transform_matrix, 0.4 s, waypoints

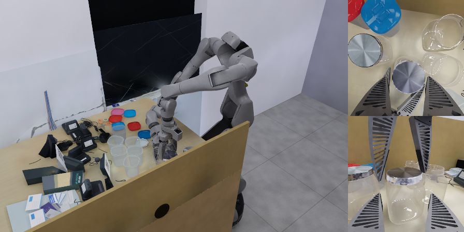R 471 201 60, 1 96 -27, 100 -1 0, 118. L 468 218 124, 0 0 -100, 90 43 0, 99. Camera 897 1481 1294, -28 -77 -56, -94 34 0
right matrix: -0.001 1.000 0.008 0.471 0.272 -0.007 0.962 0.201 0.962 0.003 -0.272 0.060; gripper: 0.118
left matrix: -0.428 0.904 -0.002 0.468 0.904 0.428 0.003 0.218 0.004 -0.001 -1.000 0.124; gripper: 0.099

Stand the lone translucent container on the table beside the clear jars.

right matrix: 0.088 0.966 0.243 0.475 0.309 -0.258 0.915 0.088 0.947 -0.005 -0.321 0.124; gripper: 0.120
left matrix: -0.713 0.701 0.000 0.468 0.701 0.713 0.005 0.208 0.004 0.004 -1.000 0.185; gripper: 0.100
